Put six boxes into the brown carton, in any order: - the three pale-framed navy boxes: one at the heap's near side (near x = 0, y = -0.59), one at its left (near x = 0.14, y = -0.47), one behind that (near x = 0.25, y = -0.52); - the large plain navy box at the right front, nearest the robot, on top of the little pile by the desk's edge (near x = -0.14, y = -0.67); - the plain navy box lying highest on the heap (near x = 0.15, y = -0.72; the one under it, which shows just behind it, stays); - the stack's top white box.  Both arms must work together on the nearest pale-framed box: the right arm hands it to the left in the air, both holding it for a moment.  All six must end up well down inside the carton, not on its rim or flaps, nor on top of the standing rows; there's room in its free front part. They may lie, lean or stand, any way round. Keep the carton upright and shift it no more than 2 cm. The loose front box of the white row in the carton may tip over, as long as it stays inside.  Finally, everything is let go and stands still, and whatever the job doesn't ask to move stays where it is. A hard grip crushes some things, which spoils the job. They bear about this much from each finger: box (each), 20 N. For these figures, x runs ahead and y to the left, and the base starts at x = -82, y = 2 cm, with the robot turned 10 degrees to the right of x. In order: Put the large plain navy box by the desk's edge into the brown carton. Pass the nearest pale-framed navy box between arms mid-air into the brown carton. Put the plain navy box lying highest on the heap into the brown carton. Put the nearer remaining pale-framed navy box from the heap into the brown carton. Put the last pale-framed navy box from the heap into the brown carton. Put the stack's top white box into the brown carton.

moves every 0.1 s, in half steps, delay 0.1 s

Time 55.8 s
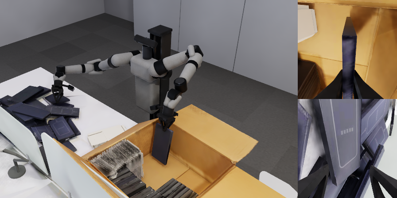C535 R347799673501558419514420442059e410780759 L522768559487598483569521570013e565699647

L496516498
L499510499
L499504499
hold
hold
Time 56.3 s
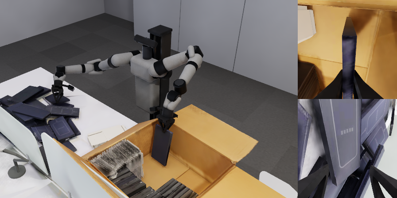C535 R347799673501558419514420442059e410780759 L521770559487598483569521570013e565699646

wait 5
R500526497 L500502500500500500518
R499548496 L500504500500500500518
R502560490 L500500500500498500512
R502560487 L501498501
R502540479 L501486504
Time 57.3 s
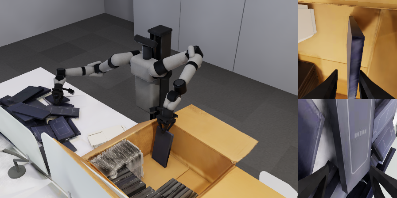C535 R347807672500560420515421441059e411783756 L521770559487598483568521570030e565699647

R501522475 L504472507
R502516470 L503456511501502501500
R504516469e493500484 L501442513
R502514468e493498484 L493436510496504507500
R498514472 L483436511495506513500
